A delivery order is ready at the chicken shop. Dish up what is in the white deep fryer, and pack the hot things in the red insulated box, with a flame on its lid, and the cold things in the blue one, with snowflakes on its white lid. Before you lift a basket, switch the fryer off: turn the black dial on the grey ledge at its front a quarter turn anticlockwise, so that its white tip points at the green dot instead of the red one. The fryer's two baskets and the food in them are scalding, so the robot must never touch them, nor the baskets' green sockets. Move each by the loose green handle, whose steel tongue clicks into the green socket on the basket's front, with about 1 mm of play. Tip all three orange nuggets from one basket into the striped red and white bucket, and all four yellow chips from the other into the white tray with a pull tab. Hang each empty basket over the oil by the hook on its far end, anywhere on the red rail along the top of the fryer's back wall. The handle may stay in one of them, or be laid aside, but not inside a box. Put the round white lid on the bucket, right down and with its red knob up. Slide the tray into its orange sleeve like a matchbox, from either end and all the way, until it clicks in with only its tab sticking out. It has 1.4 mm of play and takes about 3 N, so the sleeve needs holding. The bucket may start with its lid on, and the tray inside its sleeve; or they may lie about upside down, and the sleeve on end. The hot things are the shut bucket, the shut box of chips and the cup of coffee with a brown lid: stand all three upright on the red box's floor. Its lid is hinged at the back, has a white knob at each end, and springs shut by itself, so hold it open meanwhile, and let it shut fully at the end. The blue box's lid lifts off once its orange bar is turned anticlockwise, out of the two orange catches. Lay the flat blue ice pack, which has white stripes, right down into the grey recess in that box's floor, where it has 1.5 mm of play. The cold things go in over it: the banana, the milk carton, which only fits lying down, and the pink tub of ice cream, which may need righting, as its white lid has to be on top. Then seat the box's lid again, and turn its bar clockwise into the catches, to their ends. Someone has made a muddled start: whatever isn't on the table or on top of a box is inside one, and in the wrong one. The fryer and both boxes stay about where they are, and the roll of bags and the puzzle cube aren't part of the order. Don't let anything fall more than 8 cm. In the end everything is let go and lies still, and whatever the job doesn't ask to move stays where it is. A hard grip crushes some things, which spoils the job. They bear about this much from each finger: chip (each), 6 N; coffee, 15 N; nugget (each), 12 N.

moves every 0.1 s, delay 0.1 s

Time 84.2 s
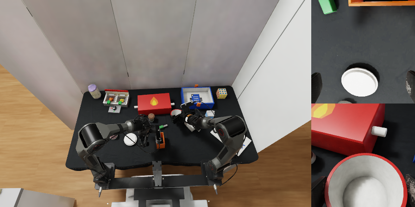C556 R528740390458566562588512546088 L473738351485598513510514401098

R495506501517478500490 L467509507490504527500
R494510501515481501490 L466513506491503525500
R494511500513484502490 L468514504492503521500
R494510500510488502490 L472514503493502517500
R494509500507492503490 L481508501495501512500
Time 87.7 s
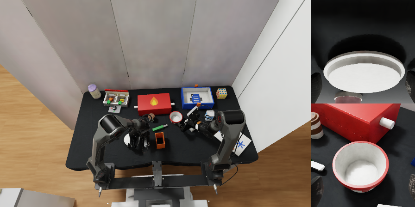C556 R536744384444555562574499567099 L449759354451587500500500400098

R509486506488521494500 L499502499
R505487509487521496500
R504485511487521498500
R501484510486520501460 L500500500500499500460
R498483508484518503460 L500500500500499500460
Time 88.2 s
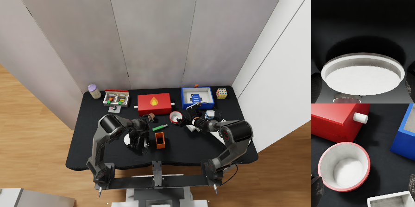C556 R540740387468570563590502544092 L449759354451587500501500400091

R496483506483515506460 L500500500500500500460
R494482505483513507476 L501500500500500500460
R492482504482511510489 L501500500500500500460
R491482503482509513500
R490483503483507515500
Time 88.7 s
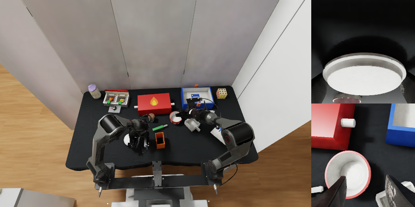C556 R538734389475583550596517521043 L449759354451587500501501400084

R491485503483506516500
R491486502483504517500 L500487500
R490486502483503517500 L500473500
R490486502484501518500 L507465505504500494490
R490487502485501519500 L514461509509499488490
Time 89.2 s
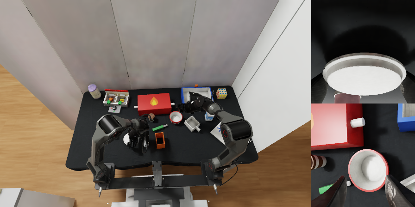C556 R535729391460586531591541504043 L449756354452587501501502400084

R489487502486501520500 L520468513512499483490
R489486502487501521500 L522475514513498482490
R488486502487500521500 L524482514513498480490
R488486502488499521500 L526486515514497479490
R487487501488499521500 L527487516514497478490
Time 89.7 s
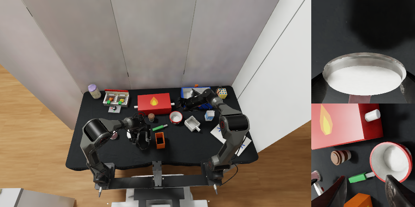C556 R531725392439578515577563489043 L456745360471594515504517402084

R486487501488499522500 L527488517514497478490
R484488502488499522500 L528488519513497478490
R483488502488499522500 L528488519512497477490
R479492502489500520500 L529487519512497476490
R476494502490500519500 L530487519511497476490
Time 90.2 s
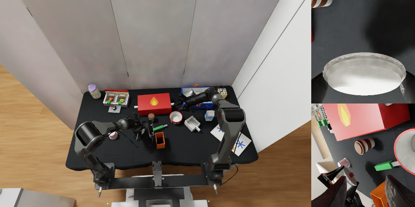C556 R524723393418557500554579471043 L467743366499595532518532407084

R482495502494499513500 L531486519510497475490
R490494501498499507500 L531485519510497475490
R495493499501498503500 L531484518509498474490
R496493499502498502500 L531484518508498474490
R496494498502498502500 L531483518507499473490
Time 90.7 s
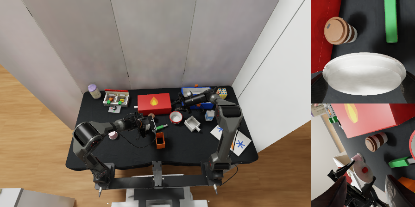C556 R521724393413549498546581465043 L478740374526586543533534412084

R496494498502498502500 L531483517506500473490
R497495499 L531485516504501474490
R498496499 L530486516503501474490
R499497500 L530487515502502474490
L530486515502503473490
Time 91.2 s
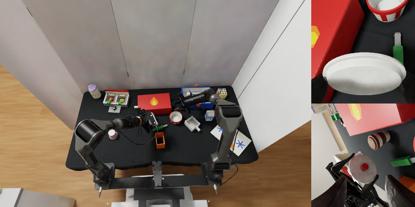C556 R520723393412548498545582466043 L487737380550572548543528414084

L529485515502503473490
L529484515502504473490
L529482515503505473490
L527480516503505474490
L521481512503504480490
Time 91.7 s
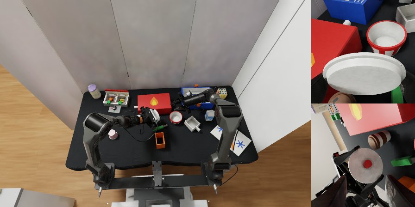C556 R520722393412547498545583466043 L497736386572552546547512413084

L518482510503504483490
L516483509503503484490
L515484509503503484490
L513484509504503486490
L512484508504503487490
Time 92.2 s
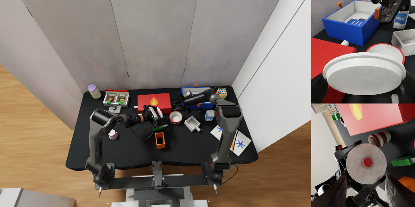C556 R520722393412547498545583467043 L503734390583535544546504411084

L512484507504503487490
L511484507503503487490
L510485506503503488490
L507486505503502491490
L505487503503501493490
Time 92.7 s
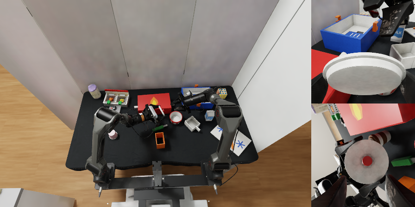C556 R520722393412547498545583467043 L506733392587524542543500410084

L503487502503501495490
L503488502503501496490
L503488503502500496490
L503488503502500496490
L502490502502501497490
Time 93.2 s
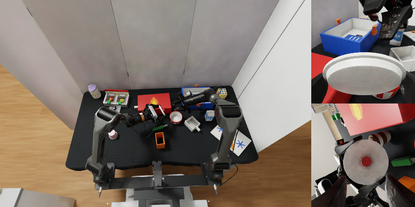C556 R520722393412547498545583467043 L507732392588522542543499410084

L501493501
L501496501
L501498500
hold
hold
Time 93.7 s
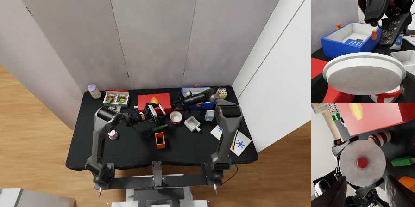C556 R520722393412547498545583467043 L507731392589520542542500409084

hold
R492502500500500499500
R485504500501500497500
R479507500501500497500
R480509502501501497500
R487507503
R490509503499503498500
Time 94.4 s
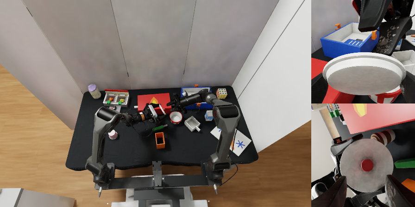C556 R513723392413549497548582470043 L507731392589520541542500409084

R491511503499503499500
R491512503
R492513501
R493514500
R494514500
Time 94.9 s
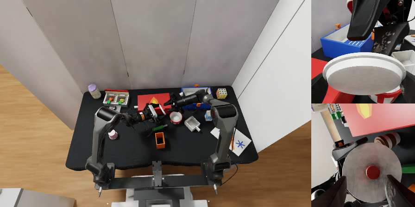C556 R509724393413549499547583470043 L507731392589520541542500409084

R494514500
R494513500
R496512500
R499510500
R501509500
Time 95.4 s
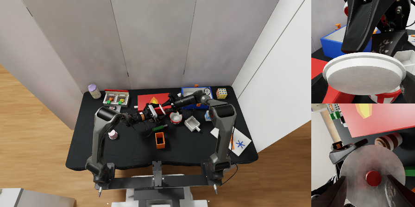C556 R506726393413549499547583470043 L507731392589520541542500409084

R502509500
R502509500
R501509500
R501508500498500499460
R501505499499500499460
R501502499499500500473
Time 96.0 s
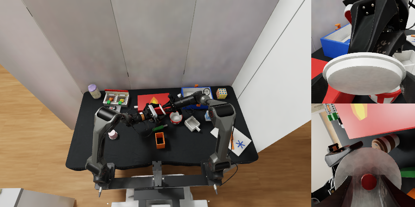C556 R506728393413550499548582468023 L507731392589520542542500409084

R500499499500500500484
R500500499500500500484
R500500499500500500484
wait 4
L500500500500499500516
L500500500500499500516
L500500500500500500513
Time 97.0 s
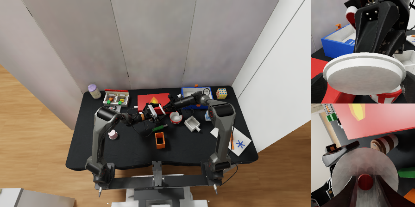C556 R506728392413550498548582467018 L507730393589520542543500410098

R500498501
R500498502
R500498502
R500498501
R500498501
R500498501
R500498501 L487498494
L474496489
L464498482500500502500
L460502479499501504500
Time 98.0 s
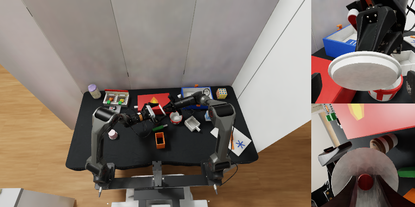C556 R506728393413550498548582468018 L501729390588520543544499410099

L473503483499501503500
R503501497501499497490 L477511480498502506460
R507503494503499494490 L477518477497503508460
R509504492504498492490 L473523472496503511460
R507505493503499494490 L479519479497503509477
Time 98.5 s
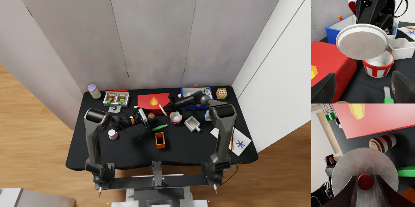C556 R507728392415553499551581471018 L491731383588526541542500409058

R510508490503499492490 L481523478496503510490
R513510487504498489490 L480528476495503512500
R516510485506498487490 L477534471494503515500
R511509488504498490490 L483527477495502512500
R514510487505498489490 L488531478495503512500
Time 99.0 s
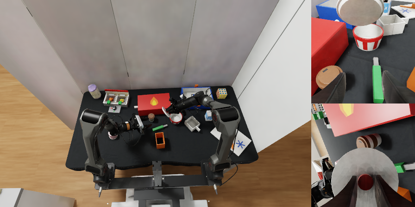C556 R513729388423564501562575479018 L483740373584540536539500408042

R518511484506497486490 L492536477494503513500
R517510484506498487490 L493535479494502512500
R521511482507497485490 L494527484495501509500
R525513480509497482490 L495518491496500505500
R529514478511496480490 L496512494496500503500
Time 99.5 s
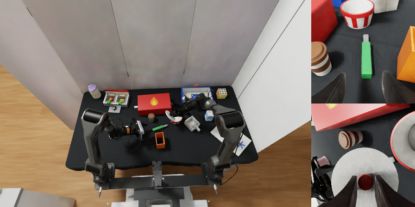C556 R519731382434575505574566489018 L482747368581549532536502407042

R531514477511495479490 L496511494496500503500
R532514477512494479490 L496510495497500503500
R533514476512494480490 L496510495497500503500
R534514477513494480490 L497509495497500502500
R535513478513493480490 L498506496
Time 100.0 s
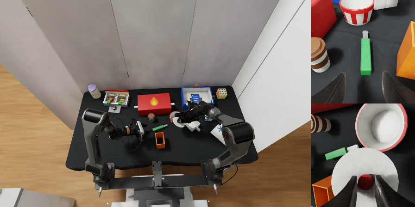C556 R533735371457589515590542508018 L481749367580551531536500407042

R535513478513492481490 L499503498
R534512478513492482490
R524509486510494487490
R521508488509495489490
R519507489509495490490
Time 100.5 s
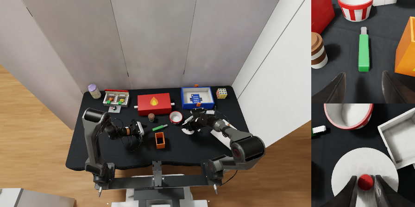C556 R545738363475593526595520523018 L481749367580552531536500407042

R518507489508495491490
R516507491507495492490
R513506493506496494490
R510505495505496495490
R509504496504497495490
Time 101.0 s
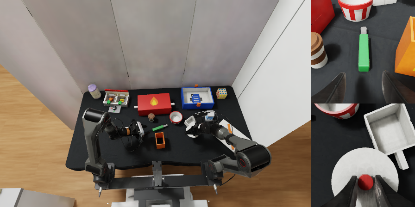C556 R551739359482593532595508530018 L481749367580552531536500407042

R508504496504497496490
R507504496504497496490
R507504496504497496490
R506504496504498497490
R504503498503499498490
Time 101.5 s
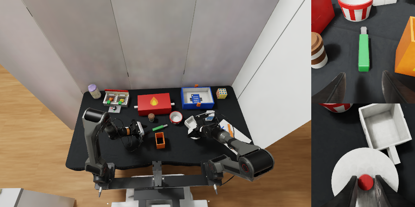C556 R554740357486592535594502534017 L481749367580552531536500407042

R501502500
R500502501
R500502501
hold
hold
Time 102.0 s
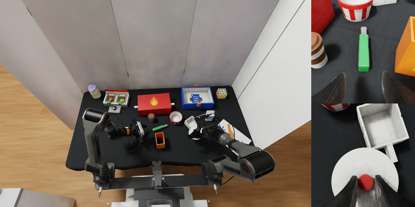C556 R555740356487592537594500534017 L481749367580552531536500407042

hold
hold
hold
hold
L511507504
L522514508
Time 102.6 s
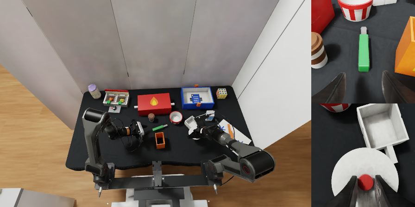C556 R555741357487592538594500535017 L481750366580553530536499407042

L531517512
L534517516
L529514515
L524511513
L514506509
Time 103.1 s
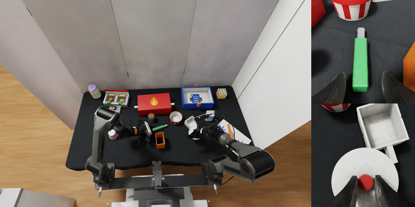C556 R555741357487592538594500535017 L493758370580553529536498407042

L508502506
L504499505
L503498504
L502498504
L502498504
L502498503
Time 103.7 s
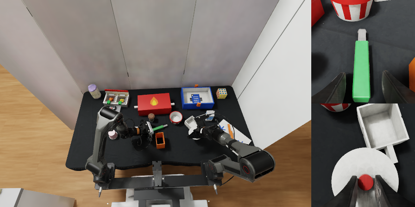C556 R555741357487592538594500535017 L494759371579553530536498407042

L502499502
L501499501500500499460
L500499501500500499460
L500500500500500500474
L500500500500500500483
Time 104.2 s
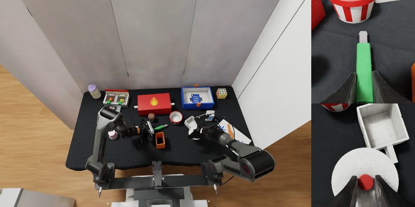C556 R555741357487592538594500535017 L495759372579553531537499407018

L500500500500500500483
L500500500500500500483
L499486500
L498472500
L482462502499496498490
L467458502499492496490
L457468503499489496490
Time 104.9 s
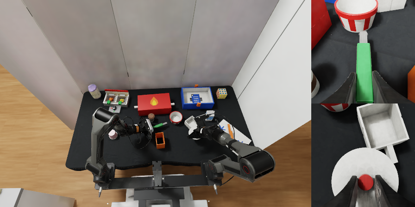C556 R555741357487592538594500535017 L490749373579551534540499408018

L456477503499488497490
L471486501500492498490
L473488502500492497490
L470487503501491496490
L463488504501488496490
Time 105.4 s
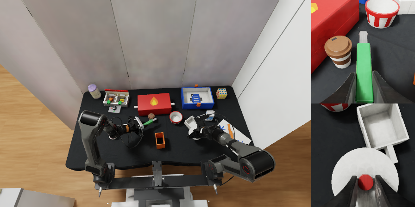C556 R555741357487592538594500535017 L476745374573552544553497415018

L459489505501486497490
L473491503502491498490
L473492503502490498490
L468493504502488498490
L463494505501486498490
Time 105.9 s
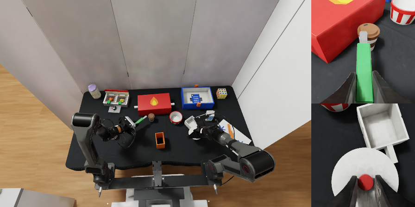C556 R555741357487592538594500535017 L462744376566552555566495425018

L459495508501484499490
L458495509501483499490
L461496508502484499490
L461496508502483499490
L460497509502483499490
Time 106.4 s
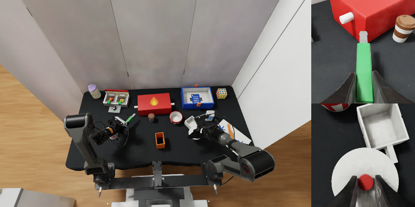C556 R555741357487592538594500535017 L443744379550553569583495444018

L461498508501483499490
L460499509501483499490
L459501509501483500490
L460502509501484500490
L460503511501484500490
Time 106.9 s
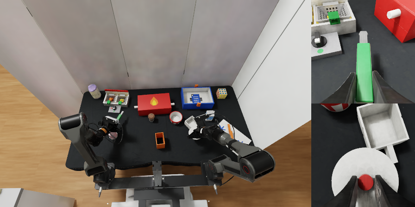C556 R555741357487592538594500535017 L428745382533553578593496463018

L459503514502484500490
L459502517502484500490
L470500514503488500490
L476500515503491501490
L480501516502493501490
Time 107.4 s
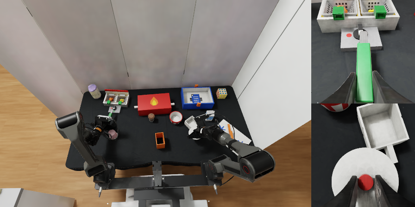C556 R555741357487592538594500535017 L412748387516554583599496484018

L481500517502494501490
L483501515502494501490
L487502510501495501490
L492502509500497500490
L496500509
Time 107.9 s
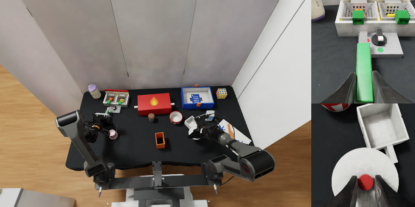C556 R555741357487592538594500535017 L406749392509553585599498490018

L498500510
L499500509
L500500509
L500500509
L501500506
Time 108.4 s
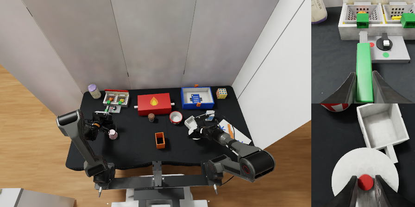C556 R555741357487592538594500535017 L405749395509553584599499490018

L501499503
L500499502
hold
hold
hold
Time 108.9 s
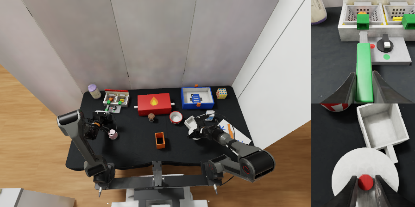C556 R555741357487592538594500535017 L405749396509553584600499490018

hold
hold
L500497501501499501490
L500496501
L500496500
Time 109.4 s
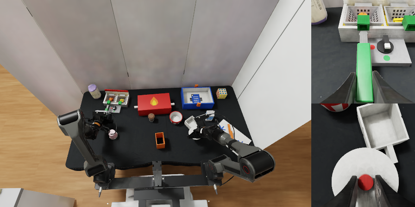C556 R555741357487592538594500535017 L405749397508553585600498491018

L500496500
L500496500
L500496500
L500496500
L500496500
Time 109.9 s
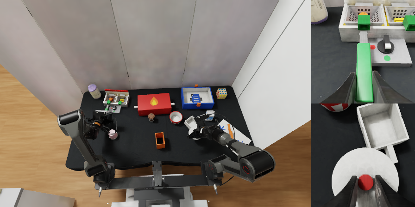C556 R555741357487592538594500535017 L405749397508553584600498492018

L500497501
L501499503
L501500503
L500499504
L499499505
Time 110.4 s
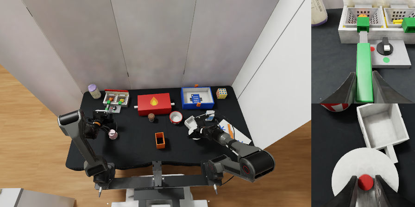C556 R555741357487592538594500535017 L406749397508553585600499492018

L499499505
L500499505
L500499505
L499499505
L499500505
